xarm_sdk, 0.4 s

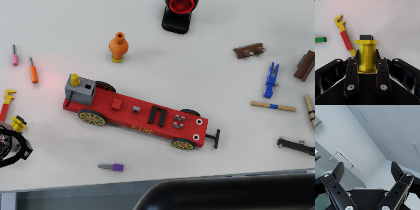R 647 -432 385, 92 -10 38, -36 -61 71, 87. L 321 376 36, 46 -3 -89, -55 -80 -25, 31. Camera 3 197 883, 41 -18 -89, -9 -98 16
right.set_servo_cartesian([646.5, -431.6, 385.2, 61.9, -36.6, 101.3])
right.set_gripper_position(850)
left.set_servo_cartesian([321.4, 376.1, 35.5, -164.0, -22.2, -40.8])
left.set_gripper_position(300)

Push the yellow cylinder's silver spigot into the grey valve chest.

left.set_servo_cartesian([324.0, 376.6, 51.8, -163.7, -22.5, -41.0])
left.set_gripper_position(0)
